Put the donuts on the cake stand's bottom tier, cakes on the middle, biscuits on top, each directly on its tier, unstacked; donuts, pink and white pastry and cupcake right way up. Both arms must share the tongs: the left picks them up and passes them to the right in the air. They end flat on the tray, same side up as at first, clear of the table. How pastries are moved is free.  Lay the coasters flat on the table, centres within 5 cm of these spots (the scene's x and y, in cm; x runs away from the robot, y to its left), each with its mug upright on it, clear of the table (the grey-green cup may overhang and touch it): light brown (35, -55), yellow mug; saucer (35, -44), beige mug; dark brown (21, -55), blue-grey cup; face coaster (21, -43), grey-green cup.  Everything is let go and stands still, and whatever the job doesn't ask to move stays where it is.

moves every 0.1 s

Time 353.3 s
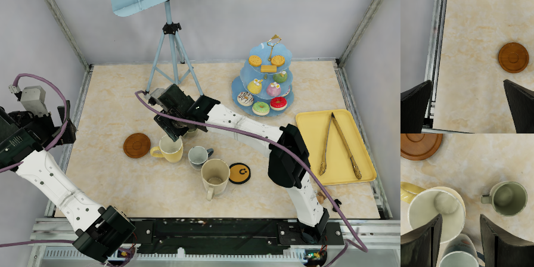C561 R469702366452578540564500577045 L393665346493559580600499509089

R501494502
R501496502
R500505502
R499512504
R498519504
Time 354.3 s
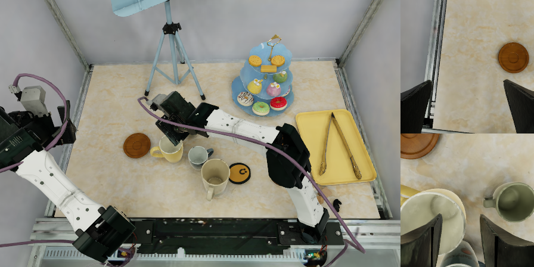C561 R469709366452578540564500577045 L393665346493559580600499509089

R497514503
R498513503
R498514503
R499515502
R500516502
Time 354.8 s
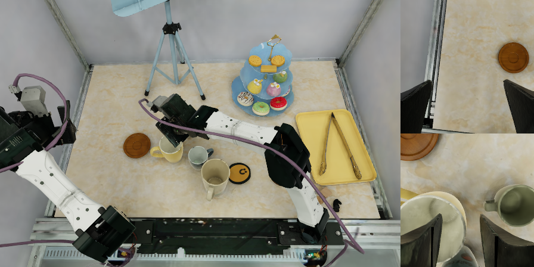C561 R468712367451577541564500577045 L393665346493559580600499509089

R500517502
R500517502
R500515502
R500513502
R500512502
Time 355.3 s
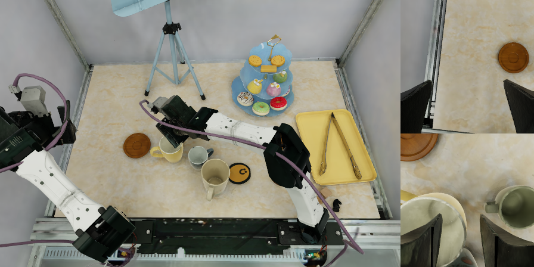C561 R468713367451577541564500577045 L393665346493559580600499509089

R501512501
R501512501
R501512501
R501512501
R501512501
R501512501
R501512501
R501512501
R501512501
R501512501
R501511501
R501509500
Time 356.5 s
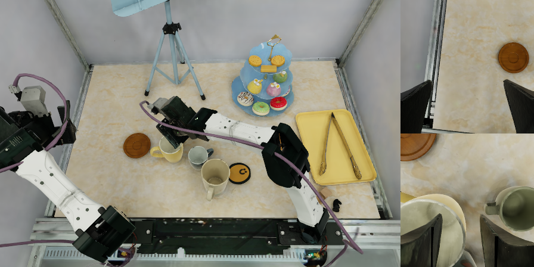C561 R468715367451577541564500577045 L393665346493559580600499509089

R501505500
R501503500
R501503500
R500503500
R500503500
R500503500
R500503500
R500503500
R500503500
R500503500
hold
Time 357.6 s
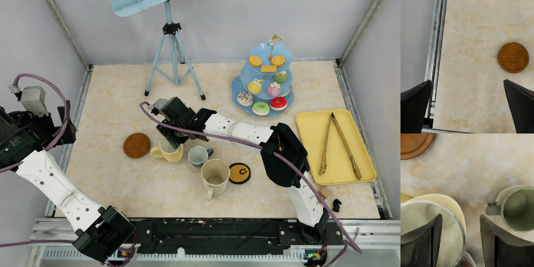C561 R468716367452578540564500577045 L393665346493559580600499509089

R500500500500500500460
R500499500500499500460
R500499500500500500469
R500499499500499501491
R499499499500499501491
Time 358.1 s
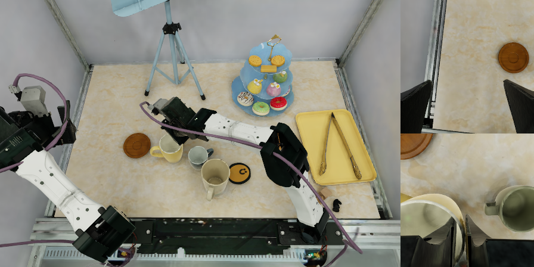C561 R468717367452578541564499577010 L393665346493559580600499509089

R499499499500499501491
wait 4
R500489499
R500480499
R500469499
R500459499
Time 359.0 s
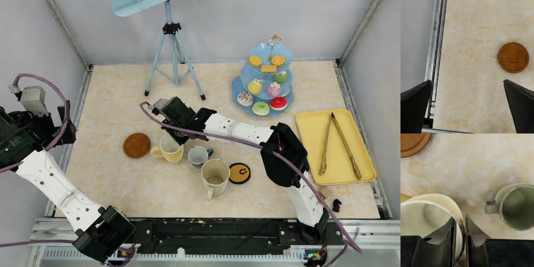C561 R469716367454579540564499577010 L393665346493559580600499509089

R499448502
R496439505503500504491
R497437508505500507491
R500439510506500508491
R505440511507500509491
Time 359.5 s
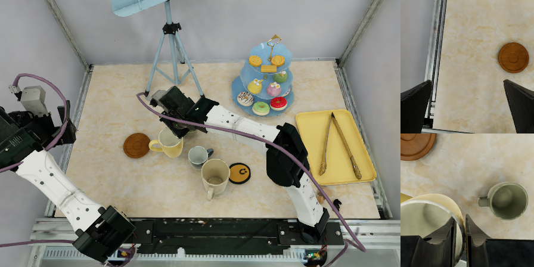C561 R470707368454579540565499576010 L393665346493559580600499509089

R506432513509500511491
R508420516511499515491
R503421512511499515491
R499426508510498515491
R501425508511498515491
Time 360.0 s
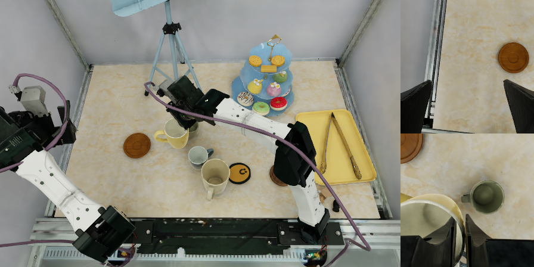C561 R475699373453577544566498575010 L393665346493559580600499509089

R512426509510497515491
R523422511511497516491
R521426509510498515491
R526432508510498513491
R525441505509497511491
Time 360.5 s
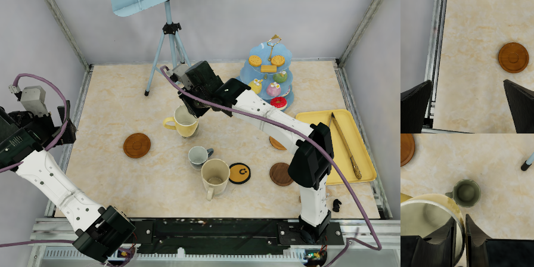C561 R485687378448571548567498574010 L393665346493559580600499509089

R522453500506496509491
R527456498506495508491
R533454500506496508491
R534455498506496508491
R536454498506496508491
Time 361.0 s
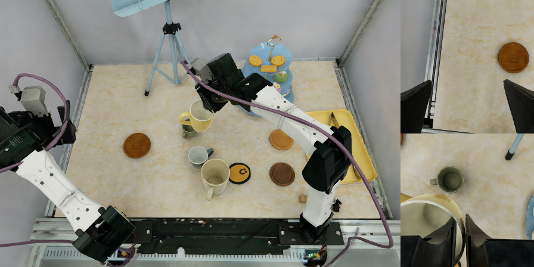C561 R498683381447570548567499575010 L393665346493559580600499509089

R537457496506495508491
R538461494505495507491
R541465494504495506491
R540467494505494506491
R539470493505494507491
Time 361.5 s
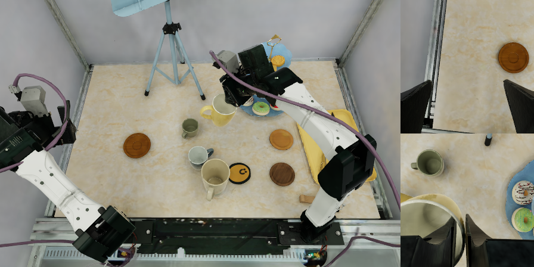C561 R515679383447569549567500574010 L393665346493559580600499509089

R526472491505494506491
R525474491506493507491
R526476492507493507491
R532480492507493508491
R525476495508494508491
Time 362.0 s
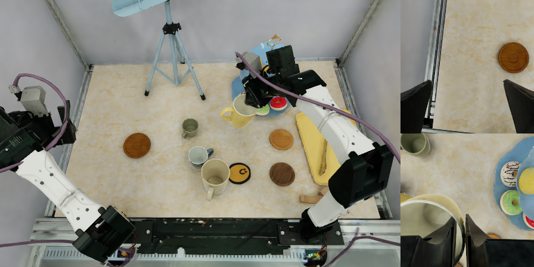C561 R533681382446570548568502574010 L393665346493559580600499509089

R522477497509494508491
R520480496510492509491
R521484495509492509491
R527486497509493508491
R527486500509492506491
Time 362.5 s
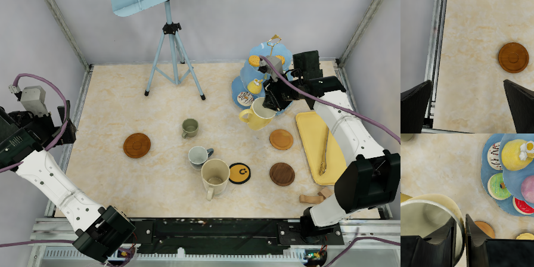C561 R547686382445568548568503573010 L393665346493559580600499509089

R514482499509491506491
R514486499508490504491
R516493498505489503491
R511494496503490503491
R516502496499490501491
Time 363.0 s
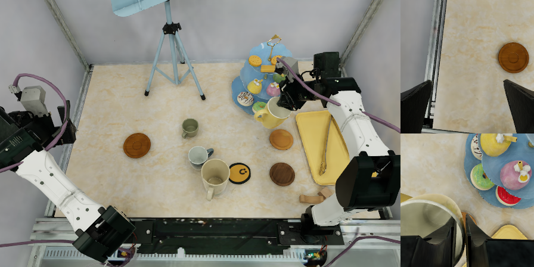C561 R558687384444566550566499575010 L393665346493559580600499509089

R515508497497489499491
R516512498496488499491
R518509500497489498491
R515506502499490498491
R510506501501490499491
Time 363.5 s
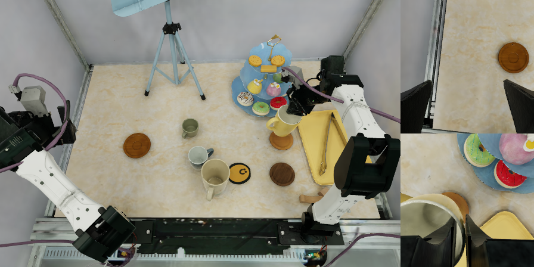C561 R569700384446575539560501580010 L393665346493559580600499509089

R503506501502492501491
R499506500502494502491
R495505499501495503491
R493506498501496504491
R492505499501497504491
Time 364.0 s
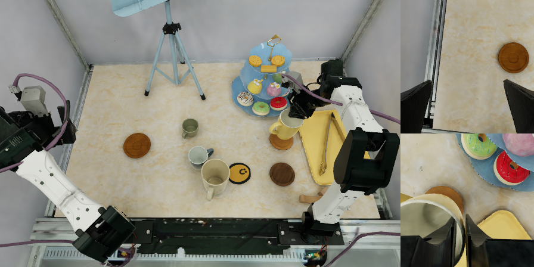C561 R572706384447576537556500583010 L393665346493559580600499509089

R492504499501497504491
R492503500501497504491
R492504501501496503491
R492501500501496503491
R492501499500496503491
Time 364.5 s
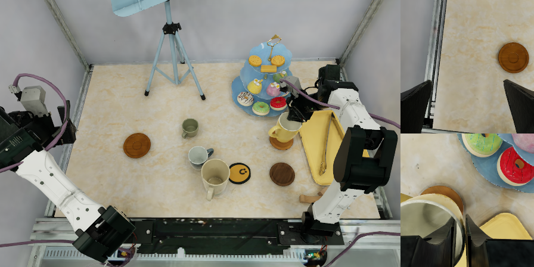C561 R572711384447577536555499583010 L393665346493559580600499509089

R492500499500495503491
R492501499500495502491
R491499498499496502491
R491499498499496502491
R492500498499496502491
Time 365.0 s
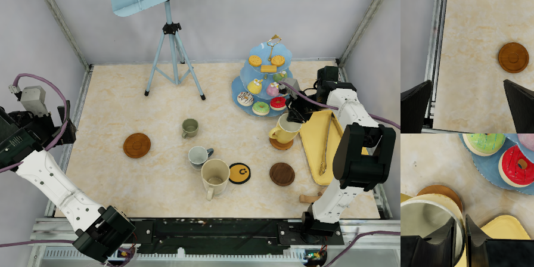C561 R572713385447577534553499585010 L393665346493559580600499509089

R493501498499496502491
R493499497499496502491
R493496497499497502491
R493496497499497502491
R493496497499497502491
R493496497499498502491
R493496497499498502491
R493496497499498502491
R493496497499498502491
R493496497499498502491
R493496497499498502491
R493496497499498502491
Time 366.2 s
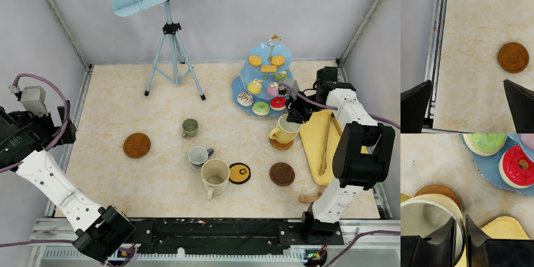C561 R572714385447578534552499585010 L393665346493559580600499509089

R493496497499498502491
R494496497499498502491
R494496497499498502491
R495496497
R496496498
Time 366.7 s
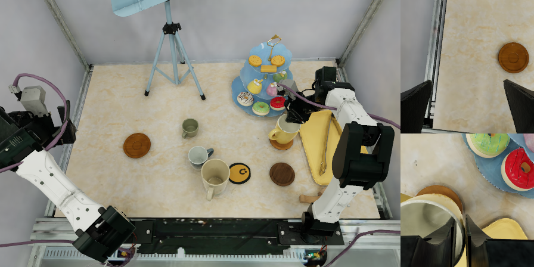C561 R571714385446578533550499586010 L393665346493559580600499509089

R497496498
R497496498
R497496498
R497496498499501503491
R497496498499501503491
R497496499
R498496499
R498496500
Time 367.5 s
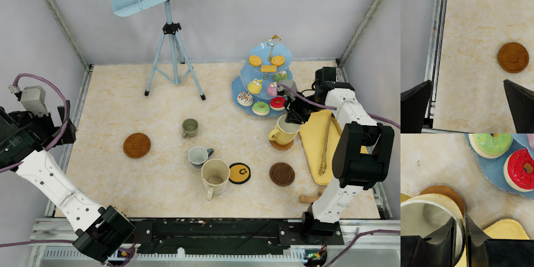C561 R571714384445578532550500587010 L393665346493559580600499509089

R498496501
R499496501
R499496501500501502521
R499496501500501502521
R499496501500501502519
R501497503
R502497503
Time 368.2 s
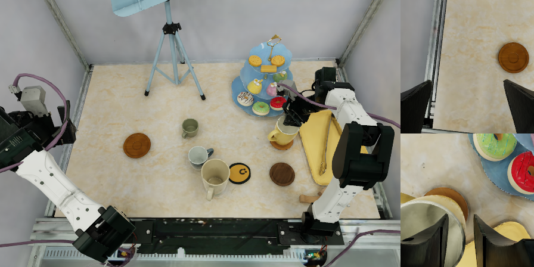C561 R570714383443576530549502587029 L393665346493559580600499509089

R503497504
R503497504
R503487504
R503476504
R503466504
R503461503
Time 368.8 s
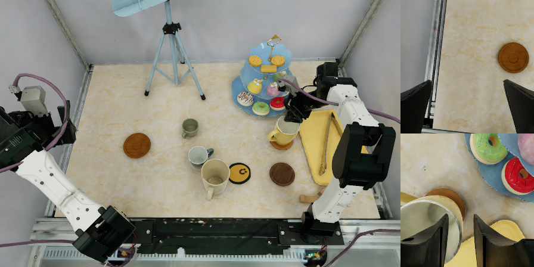C561 R570708385443576531549501587029 L393665346493559580600499509089

R503460499
R502459497
R496460493499501500500
R489462491500500501500
R477465486500498503500
